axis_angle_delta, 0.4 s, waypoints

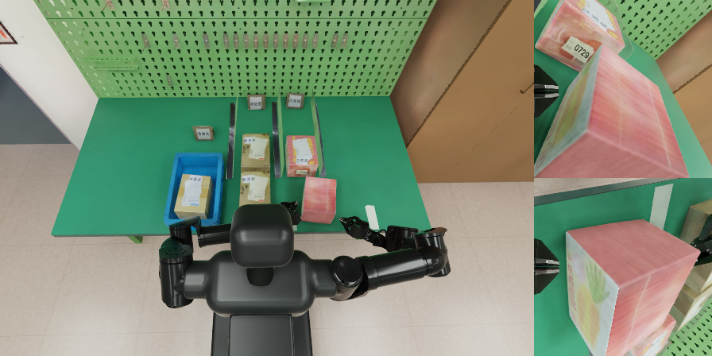R 348 -380 57, 66 53 -52, 74 -39 54, 0. L 415 -153 93, 70 -61 -38, -68 -41 -61, 0. Camera -170 -5 1337, 50 -2 -86, -1 -100 1

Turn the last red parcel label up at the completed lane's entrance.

right position: 2.8 -0.2 -1.6; rotation: -0.58 -0.79 0.18 2.8; gripper: 0.0
left position: 0.4 -0.4 -3.8; rotation: 0.41 -0.70 -0.59 3.0
